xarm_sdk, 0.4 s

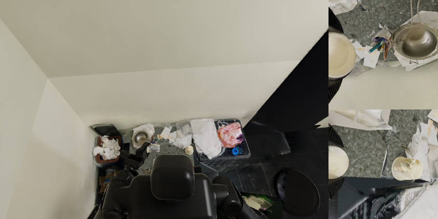R 238 -201 51, 62 7 -78, 11 -99 0, 48. L 384 129 208, 66 -40 -64, 65 -13 75, 71. Camera -82 38 1495, 52 -2 -85, -3 -100 1
right.set_servo_cartesian([238.0, -201.0, 51.4, -179.7, -38.9, 6.0])
right.set_gripper_position(430)
left.set_servo_cartesian([383.6, 128.8, 207.7, 130.3, 10.0, 67.4])
left.set_gripper_position(638)

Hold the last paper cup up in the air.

right.set_servo_cartesian([236.8, -202.5, 49.3, -179.8, -38.9, 6.1])
right.set_gripper_position(616)
left.set_servo_cartesian([383.6, 128.7, 207.7, 130.2, 10.0, 67.3])
left.set_gripper_position(573)
